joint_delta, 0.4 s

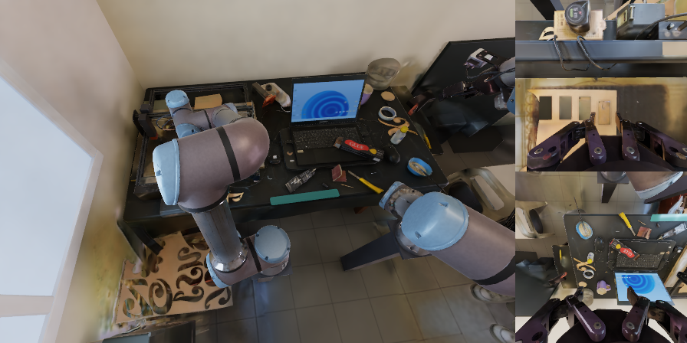R joints 44 -127 111 -94 -70 -40, 370 -360 414, 48 1 -88, 1 100 2, 88. L joints 106 -72 107 -125 -90 17, 495 581 80, 0 0 -100, 1 100 0, 44. Camera -154 377 952, 50 -7 -87, -12 -99 1

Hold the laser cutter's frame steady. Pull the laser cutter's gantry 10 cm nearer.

L497484418600502715500
